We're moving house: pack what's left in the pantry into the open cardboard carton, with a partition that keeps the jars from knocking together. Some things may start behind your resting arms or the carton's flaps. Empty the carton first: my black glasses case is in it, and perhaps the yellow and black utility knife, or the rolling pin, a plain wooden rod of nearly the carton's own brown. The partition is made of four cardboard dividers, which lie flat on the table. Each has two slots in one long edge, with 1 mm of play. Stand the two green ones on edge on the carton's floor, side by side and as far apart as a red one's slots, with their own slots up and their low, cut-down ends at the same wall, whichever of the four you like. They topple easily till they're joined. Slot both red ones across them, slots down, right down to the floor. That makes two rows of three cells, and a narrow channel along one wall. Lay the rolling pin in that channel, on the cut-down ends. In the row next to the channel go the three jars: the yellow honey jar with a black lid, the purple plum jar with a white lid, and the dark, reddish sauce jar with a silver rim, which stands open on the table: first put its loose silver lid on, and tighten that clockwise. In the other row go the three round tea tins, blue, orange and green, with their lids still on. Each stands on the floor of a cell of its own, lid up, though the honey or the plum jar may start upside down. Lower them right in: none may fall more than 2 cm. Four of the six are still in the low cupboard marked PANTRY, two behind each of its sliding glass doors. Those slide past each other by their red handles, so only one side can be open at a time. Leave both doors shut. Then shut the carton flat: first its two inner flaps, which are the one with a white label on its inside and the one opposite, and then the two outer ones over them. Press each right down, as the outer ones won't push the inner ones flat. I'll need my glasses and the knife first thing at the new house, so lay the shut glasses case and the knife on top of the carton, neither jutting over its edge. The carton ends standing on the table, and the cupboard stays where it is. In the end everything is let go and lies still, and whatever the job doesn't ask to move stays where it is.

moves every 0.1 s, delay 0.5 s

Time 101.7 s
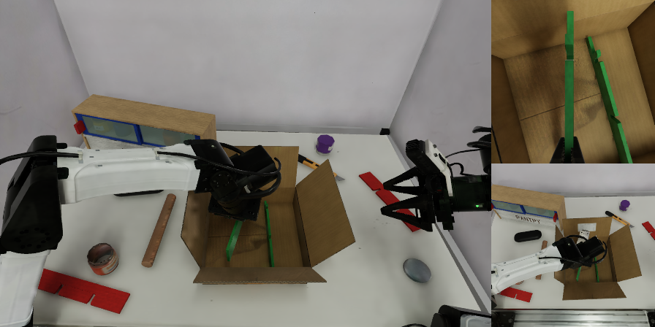C542 R565603342418547532462497408063 L501639362514588544597496476005

R498497501500499504500 L497500500
R499498501500499503500 L498500500
L498500500
hold
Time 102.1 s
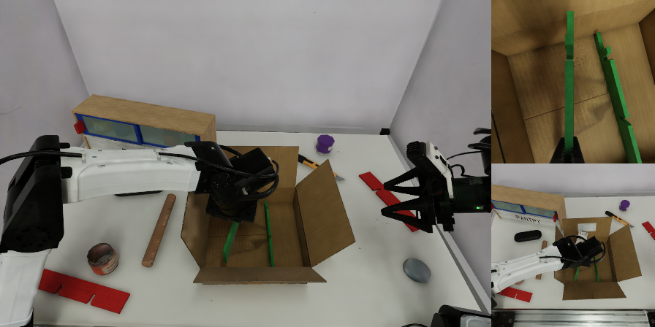C542 R565603342418547533463499407063 L499641362512589544597498477005

hold
hold
hold
hold
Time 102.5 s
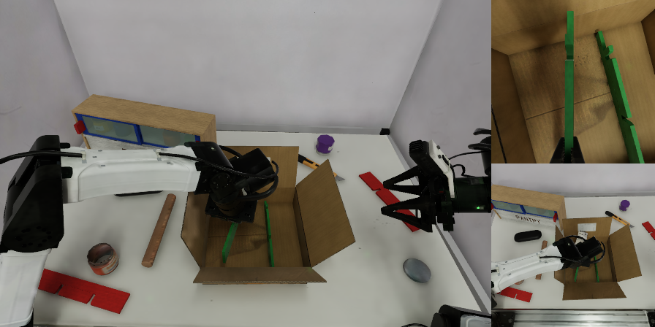C542 R564602342416543532464499407063 L499642362511589543597499477005

hold
L501504499
L501509499
L501513500499500500495
